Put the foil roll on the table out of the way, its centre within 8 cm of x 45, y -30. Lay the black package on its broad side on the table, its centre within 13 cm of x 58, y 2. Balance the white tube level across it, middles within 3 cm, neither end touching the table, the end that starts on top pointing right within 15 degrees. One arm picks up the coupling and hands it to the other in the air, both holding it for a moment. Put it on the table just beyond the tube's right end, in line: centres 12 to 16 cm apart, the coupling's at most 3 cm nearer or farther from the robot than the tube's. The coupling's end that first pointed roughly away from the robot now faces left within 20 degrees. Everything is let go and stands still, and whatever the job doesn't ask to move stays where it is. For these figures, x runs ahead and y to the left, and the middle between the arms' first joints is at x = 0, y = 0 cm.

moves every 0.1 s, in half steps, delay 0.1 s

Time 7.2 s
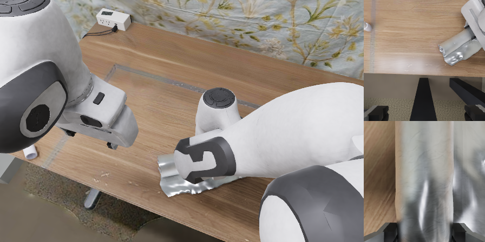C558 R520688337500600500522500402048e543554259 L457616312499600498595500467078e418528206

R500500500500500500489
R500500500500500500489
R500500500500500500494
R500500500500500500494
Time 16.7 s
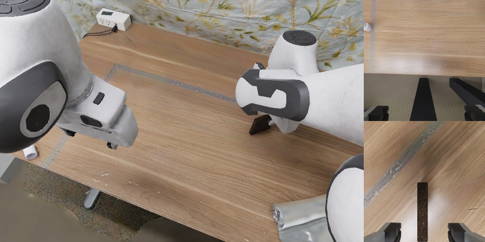C558 R563668361501600499539499408047e559556259 L457616312499600498595500467078e418528206

R513548512
R507544512
R502534512
R502524512
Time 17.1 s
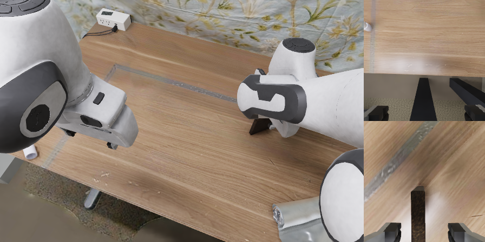C558 R565674361501600497538497407047e560560262 L457616312499600498595500467078e418528206

R502514512505498502494
R502508512505498502494
R502504510505498502489
R502504510505498502494
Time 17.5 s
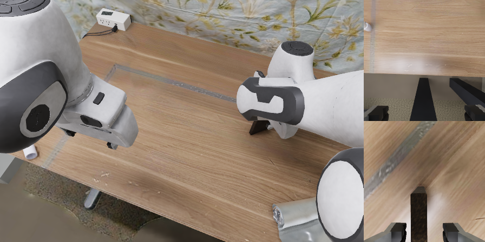C558 R565676361501600497538497407037e560561263 L457616312499600498595500467078e418528206

R501504508505498502494
R501504508
R500504506
R501504504
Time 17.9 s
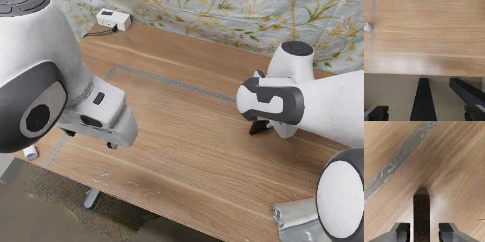C558 R565677362501600498538498407028e560561263 L457616312499600498595500467078e418528206

hold
R503500501501498502494
R500498500501500502494
R500498500501500502489
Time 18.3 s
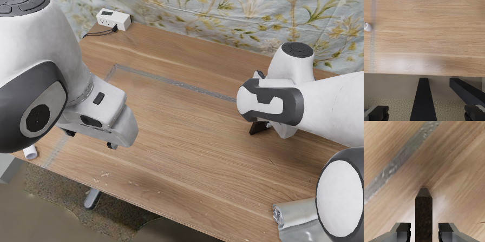C558 R565677362500600499539499408023e560562263 L457616312499600498595500467078e418528206

R497498499500500500490
R497498499500500500494
R497498499500500500495
R497498499500500500495
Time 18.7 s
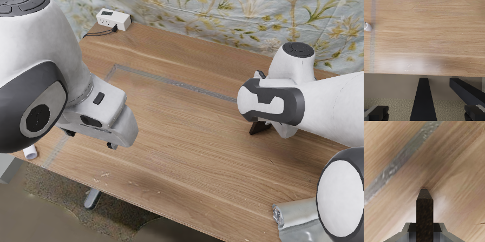C558 R566677363500600500539500408008e560562263 L457616312499600498595500467078e418528206

R497498499500500500495
R497498499500500500504
hold
hold
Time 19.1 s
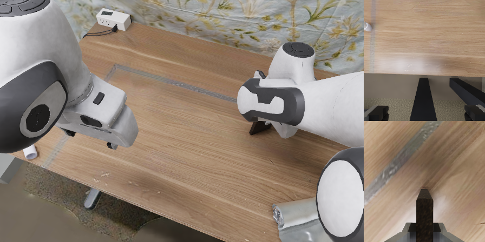C558 R566677363500600500539500408008e560562263 L457616312499600498595500467078e418528206

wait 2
R491490499
R484480497
R467468497506494504500
R451458494512490509500
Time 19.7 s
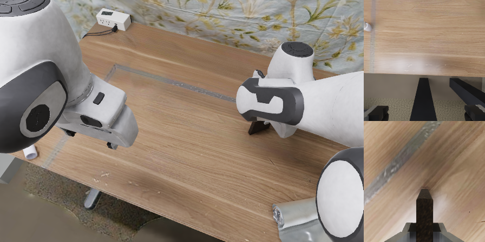C558 R564676363500600500539500408008e560561263 L457616312499600498595500467078e418528206

R432458488521478516500
R422462479529470521500
R418476472538460529500
R418486468543454531500
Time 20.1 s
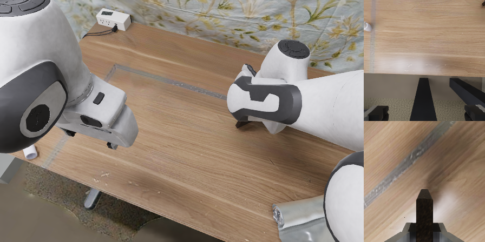C558 R553671366490599512549516414008e561558260 L457616312499600498595500467078e418528206

R420498467543454531500
R420506467543454531500
R425520474535462526500
R427532482530468523500
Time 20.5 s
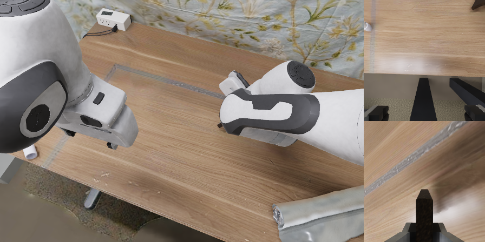C558 R540670363470591529562542434008e570558257 L457616312499600498595500467078e418528206

R441544489521480516500
R450548492513488512500
R466540495506494506500
R478528497504496505500
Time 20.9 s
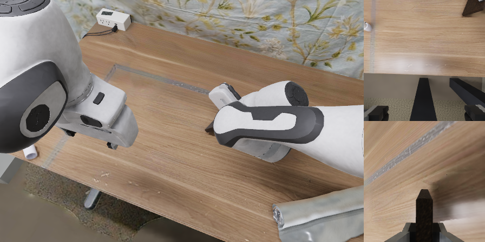C558 R532675361460585534565553445008e576563259 L457616312499600498595500467078e418528206

R487514500
R492506501
R496506499503498501523
R501508496503498501523
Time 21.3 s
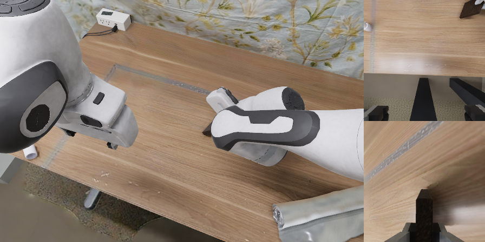C558 R530678360459584534565554446011e577566260 L457616312499600498595500467078e418528206

R504512492501498502529
R505516490501498502513
R505520490501498502522
R502522489501498502514
